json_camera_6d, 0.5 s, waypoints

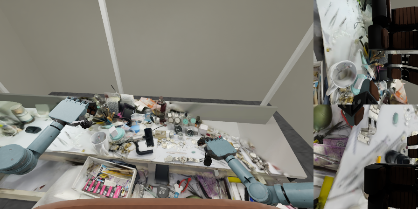R 280 290 724, -6 87 50, -22 48 -85, 107, tips -76 -55 120, -107 -176 112, -84 -189 108, -14 -82 62, 5 -92 53. L -326 64 635, -2 60 80, -11 -80 59, 36, tips -73 78 104, -75 122 111, -53 135 111, -12 83 62, 8 92 53. Base. Camera 698, -1 -78 -63
{"right": {"position": [0.280, 0.290, 0.724], "rotation": [0.975, 0.161, -0.156, -0.215, 0.475, -0.853], "gripper": 0.107, "thumb": [-0.076, -0.055, 0.120], "index": [-0.107, -0.176, 0.112], "middle": [-0.084, -0.189, 0.108], "ring": [-0.014, -0.082, 0.062], "little": [0.005, -0.092, 0.053]}, "left": {"position": [-0.326, 0.064, 0.635], "rotation": [-0.994, 0.076, -0.082, -0.110, -0.800, 0.590], "gripper": 0.036, "thumb": [-0.073, 0.078, 0.104], "index": [-0.075, 0.122, 0.111], "middle": [-0.053, 0.135, 0.111], "ring": [-0.012, 0.083, 0.062], "little": [0.008, 0.092, 0.053]}, "base": [0.000, 0.000, 0.000]}

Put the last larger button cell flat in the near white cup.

{"right": {"position": [0.278, 0.286, 0.726], "rotation": [0.973, 0.164, -0.163, -0.222, 0.471, -0.854], "gripper": 0.100, "thumb": [-0.075, -0.057, 0.118], "index": [-0.104, -0.170, 0.115], "middle": [-0.080, -0.183, 0.111], "ring": [-0.014, -0.081, 0.062], "little": [0.005, -0.092, 0.053]}, "left": {"position": [-0.326, 0.064, 0.635], "rotation": [-0.994, 0.074, -0.077, -0.106, -0.796, 0.596], "gripper": 0.036, "thumb": [-0.072, 0.079, 0.103], "index": [-0.074, 0.121, 0.111], "middle": [-0.053, 0.135, 0.111], "ring": [-0.012, 0.082, 0.061], "little": [0.008, 0.092, 0.053]}, "base": [0.000, 0.000, 0.001]}
